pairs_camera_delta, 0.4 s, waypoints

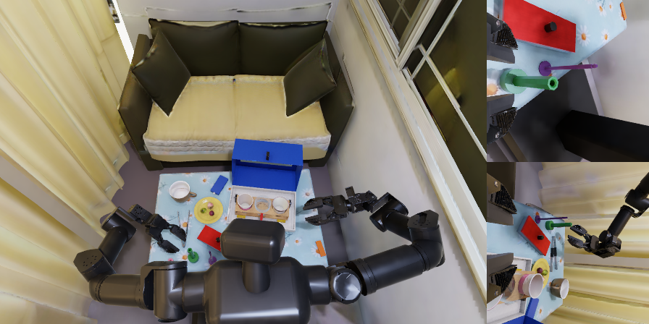R 264 215 1222, -95 24 22, -9 -84 54, 36. L -277 364 1292, 69 64 32, -46 74 -49, 39. Camera 1392, 1 -55 -84

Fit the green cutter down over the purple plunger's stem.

R: position x=+0 y=+0 z=+0 grip=+1 | L: position x=+2 y=+9 z=+0 rotation rx=-1.3 ry=+2.5 rz=-1.0 grip=+1
